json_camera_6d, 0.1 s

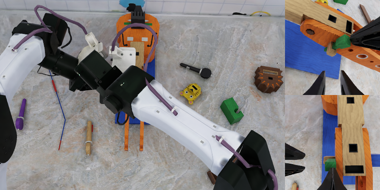R -47 -24 794, 1 -15 99, 100 3 -1, 0. L -99 -30 822, 80 38 47, 16 62 -77, 18. Camera 841, 2 -47 -88
{"right": {"position": [-0.047, -0.024, 0.794], "rotation": [0.026, -0.988, -0.151, 1.000, 0.027, -0.007], "gripper": 0.000}, "left": {"position": [-0.099, -0.030, 0.822], "rotation": [0.583, -0.690, -0.430, 0.159, 0.616, -0.772], "gripper": 0.018}}

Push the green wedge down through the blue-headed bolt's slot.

{"right": {"position": [-0.043, -0.004, 0.818], "rotation": [-0.011, -0.997, -0.076, 0.999, -0.008, -0.039], "gripper": 0.000}, "left": {"position": [-0.099, -0.030, 0.822], "rotation": [0.582, -0.690, -0.431, 0.158, 0.615, -0.772], "gripper": 0.018}}
